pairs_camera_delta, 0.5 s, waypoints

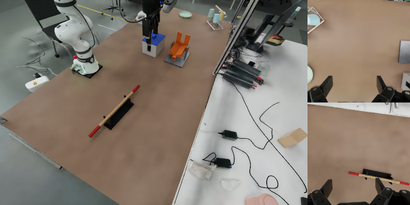R -7 -298 645, 4 61 79, -33 75 -57, 88. L 469 -1116 1256, -1 63 78, -37 72 -59, 88. Camera 861, 7 -57 -82

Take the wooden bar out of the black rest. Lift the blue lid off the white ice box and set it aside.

R: position x=-58 y=+61 z=+37 rotation rx=+4.5 ry=-1.8 rz=-17.5 grip=-5 | L: position x=-84 y=+72 z=-5 rotation rx=-0.3 ry=+10.4 rz=+13.7 grip=-6
